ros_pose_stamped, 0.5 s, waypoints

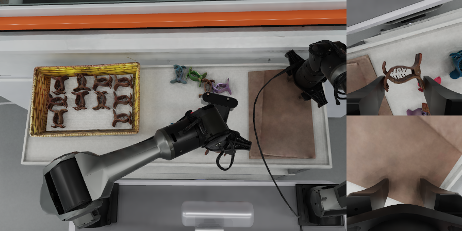R 311 -270 -59, 4 2 -100, 90 44 5, 51. L 149 -36 29, 5 -11 -99, 31 95 -9, 53. Camera 3 0 846, 25 8 -96, -2 -100 -9
right_pose: {position: {x: 0.3108, y: -0.2696, z: -0.0594}, orientation: {x: 0.528, y: 0.849, z: 0.019, w: 0.014}}
right_gripper: {position: 0.0508}
left_pose: {position: {x: 0.1487, y: -0.0361, z: 0.0287}, orientation: {x: 0.158, y: 0.986, z: -0.049, w: 0.034}}
left_gripper: {position: 0.0527}

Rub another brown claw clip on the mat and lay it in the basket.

right_pose: {position: {x: 0.2997, y: -0.2726, z: -0.0616}, orientation: {x: 0.521, y: 0.854, z: 0.002, w: -0.003}}
right_gripper: {position: 0.0498}
left_pose: {position: {x: 0.2111, y: -0.1375, z: 0.0393}, orientation: {x: 0.235, y: 0.932, z: -0.210, w: 0.180}}
left_gripper: {position: 0.0115}
